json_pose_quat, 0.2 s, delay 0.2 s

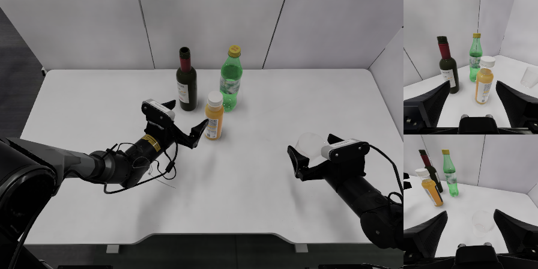R 294 -223 160, 88 26 -39, 29 -96 2, 98. L 388 74 152, 79 -56 -23, -58 -82 0, 98. Camera 22 36 683, 50 0 -87, 1 -100 0
{"right": {"position": [0.294, -0.223, 0.160], "rotation": [0.073, -0.823, -0.128, -0.548], "gripper": 0.098}, "left": {"position": [0.388, 0.074, 0.152], "rotation": [0.188, 0.749, -0.236, 0.590], "gripper": 0.098}}

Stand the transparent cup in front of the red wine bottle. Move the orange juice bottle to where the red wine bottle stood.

{"right": {"position": [0.275, -0.251, 0.133], "rotation": [0.051, -0.858, -0.096, -0.502], "gripper": 0.099}, "left": {"position": [0.361, 0.058, 0.123], "rotation": [0.190, 0.762, -0.250, 0.566], "gripper": 0.099}}
